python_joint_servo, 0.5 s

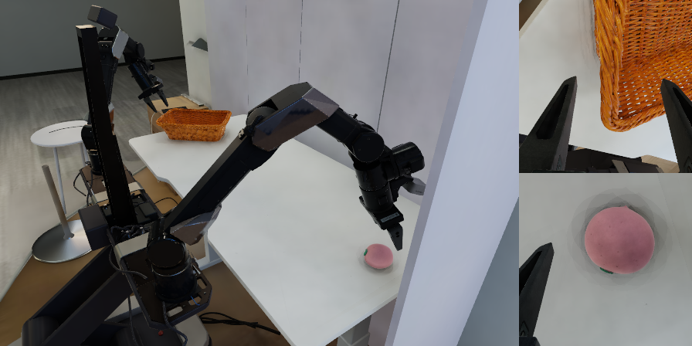R joints -24 133 -96 32 0 0, 438 -525 88, 34 -15 -93, -40 -92 0, 97. L joints 48 127 -94 58 -27 1, 300 551 125, 34 -31 -89, 64 -62 46, 60. Camera -146 -888 581, 49 73 -48, 83 -56 -1
right.servo_j([-0.410, 2.327, -1.679, 0.565, -0.001, 0.003])
right.gripper.move(0.097)
left.servo_j([0.838, 2.210, -1.639, 1.006, -0.478, 0.018])
left.gripper.move(0.060)

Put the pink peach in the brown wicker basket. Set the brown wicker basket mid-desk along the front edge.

right.servo_j([-0.412, 2.391, -1.491, 0.322, -0.004, 0.003])
left.servo_j([0.776, 2.285, -1.468, 0.732, -0.481, -0.032])
